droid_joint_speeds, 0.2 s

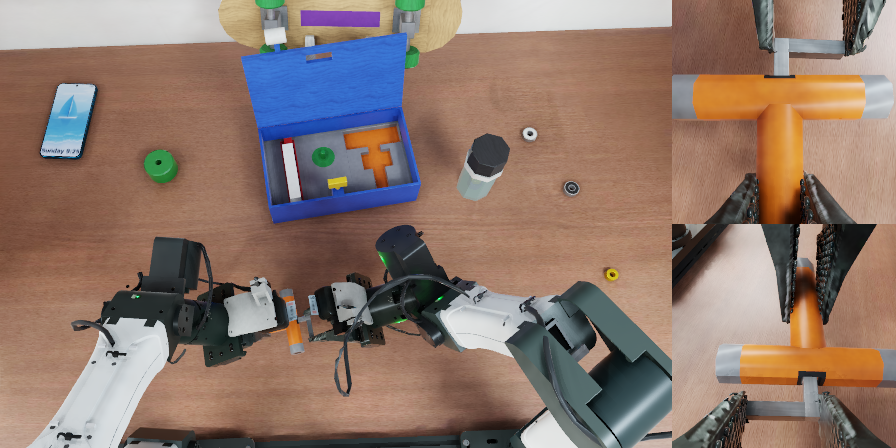R joints 35 98 31 22 -55 -42, 189 55 68, -14 90 -42, 98 17 3, 33. L joints -6 72 33 -42 32 70, 188 136 65, 8 -55 -83, -98 -18 2, 20. Camera 23 20 891, 37 0 -93, -3 -100 -1

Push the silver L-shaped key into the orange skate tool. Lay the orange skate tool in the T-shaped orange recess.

[0.05, 0.01, 0.06, -0.04, -0.10, -0.03, 1.00, 0.00, 0.03, 0.01, 0.02, 0.10, 0.01, 1.00]
